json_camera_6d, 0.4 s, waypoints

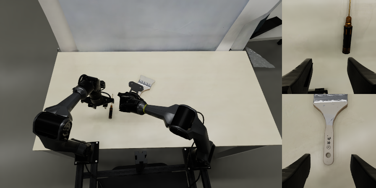R -34 27 929, 14 -7 99, 90 43 -9, 55. L -222 67 905, -3 50 87, 100 1 2, 50. Camera 953, 2 -46 -89
{"right": {"position": [-0.034, 0.027, 0.929], "rotation": [0.422, -0.898, -0.127, 0.896, 0.435, -0.093], "gripper": 0.055}, "left": {"position": [-0.222, 0.067, 0.905], "rotation": [-0.003, -0.867, 0.499, 1.000, 0.011, 0.024], "gripper": 0.050}}

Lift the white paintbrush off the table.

{"right": {"position": [-0.028, 0.024, 1.038], "rotation": [0.365, -0.924, -0.116, 0.904, 0.381, -0.195], "gripper": 0.054}, "left": {"position": [-0.222, 0.067, 0.905], "rotation": [-0.002, -0.866, 0.500, 1.000, 0.011, 0.024], "gripper": 0.050}}
